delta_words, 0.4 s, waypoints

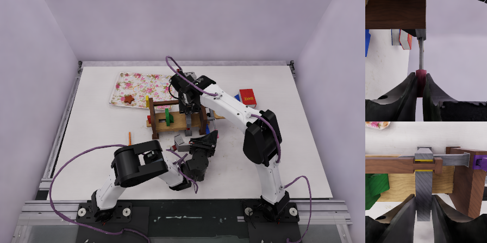R 26 820 562, -4 87 50, 100 0 10, 18. L 124 833 462, 20 2 98, 3 -100 2, 13. Camera 952, 0 85 53, 100 0 0

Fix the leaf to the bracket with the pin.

R left 2 up 1 tipleft 1 close 18 L down 1 away 7 tipright 1 close 13
